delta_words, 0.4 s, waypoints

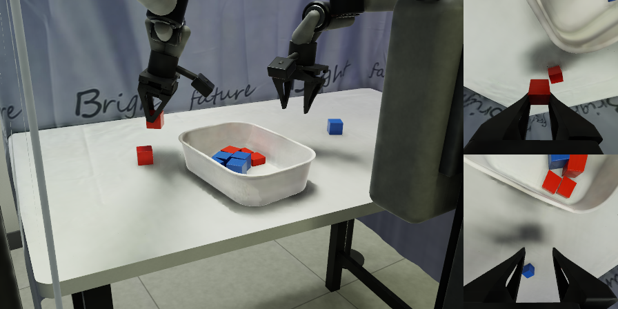R 137 288 953, -7 100 -5, -84 -3 55, 48. L -164 297 919, -25 97 2, -8 0 -100, 29. Camera 390, 0 39 92, 100 0 0

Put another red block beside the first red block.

R left 88 up 3 near 76 tipnear 5 cw 10 tipleft 3 open 1 L left 49 down 48 away 15 ccw 28 tipright 1 close 11
